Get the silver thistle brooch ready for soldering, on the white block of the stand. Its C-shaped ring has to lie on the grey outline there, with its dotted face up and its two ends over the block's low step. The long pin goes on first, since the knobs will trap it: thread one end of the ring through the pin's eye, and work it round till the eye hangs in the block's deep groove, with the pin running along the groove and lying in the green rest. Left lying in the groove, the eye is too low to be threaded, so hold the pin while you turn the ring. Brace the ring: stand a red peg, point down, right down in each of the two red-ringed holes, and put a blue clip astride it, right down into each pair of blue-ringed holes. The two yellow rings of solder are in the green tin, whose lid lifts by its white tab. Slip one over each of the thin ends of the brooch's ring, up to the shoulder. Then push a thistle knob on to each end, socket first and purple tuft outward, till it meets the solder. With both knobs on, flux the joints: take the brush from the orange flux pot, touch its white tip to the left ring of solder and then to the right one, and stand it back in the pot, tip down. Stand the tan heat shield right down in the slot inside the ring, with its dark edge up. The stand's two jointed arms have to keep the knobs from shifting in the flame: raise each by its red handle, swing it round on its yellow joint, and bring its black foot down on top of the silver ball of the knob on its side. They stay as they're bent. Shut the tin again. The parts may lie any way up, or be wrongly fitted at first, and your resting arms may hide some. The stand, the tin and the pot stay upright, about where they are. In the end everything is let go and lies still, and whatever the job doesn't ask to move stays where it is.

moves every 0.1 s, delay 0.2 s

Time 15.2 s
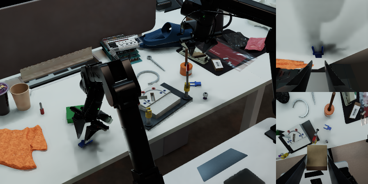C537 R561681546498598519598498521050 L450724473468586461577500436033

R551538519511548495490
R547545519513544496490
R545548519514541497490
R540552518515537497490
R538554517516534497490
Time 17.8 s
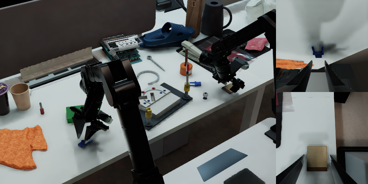C537 R600730560540587529558500418063 L450724473468586461577500436033

hold
R496487497
R493474496500499500500
R488455501500494501500
R484443505499491501500
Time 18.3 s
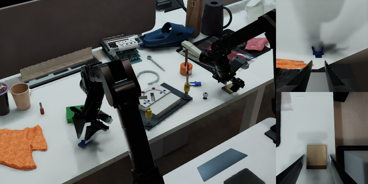C537 R598726559539588527558499419063 L450724473468586461577500436033

R474439510497484502500
R467441511496478502500
R456450515496471502500
R448459518496466502500
R440472520497461502500
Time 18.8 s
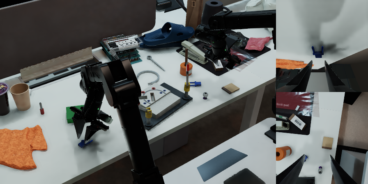C537 R584700564526591533577501436063 L450724473468586461577500436033

R437478522500458502500
R433489524503455502500
R430496527506454503500
R429507527509455503500
R430514527511456503500
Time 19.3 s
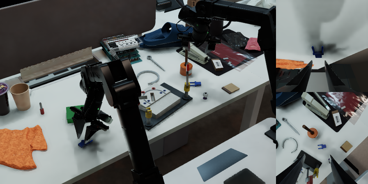C537 R554693574498592538600504495063 L450724473468586461577500436033

R434525525514459502500
R437531525515462503500
R448541521514470503500
R457548518513477503500
R470539513510484503500
